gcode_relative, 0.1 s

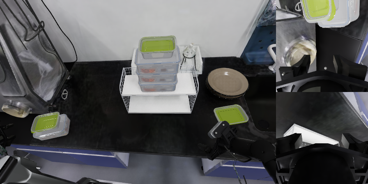R 247 -187 163, 43 48 -76, -72 69 3, 85. L 215 821 155, 70 25 -67, -68 -3 -73, 53. Camera 3 5 813, 59 18 -79, 12 -98 -13

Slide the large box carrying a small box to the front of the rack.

T1 G91 G1 X0.0 Y0.0 Z0.0 A0.0 B0.0 C0.0 S85.8
T2 G91 G1 X9.5 Y1.7 Z-18.0 A-1.7 B1.0 C0.5 S47.6
